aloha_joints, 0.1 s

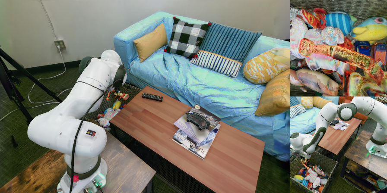R joints 25 73 18 -71 -30 143 -3, 558 441 411, 0 1 -100, 98 21 0, 20. Camera -38 -350 1382, 53 43 -73, 63 -78 0
[0.434, 1.276, 0.307, -1.232, -0.524, 2.503, -0.049, 0.24]

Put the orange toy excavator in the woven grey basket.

[0.429, 1.267, 0.309, -1.249, -0.524, 2.508, -0.047, 0.00]
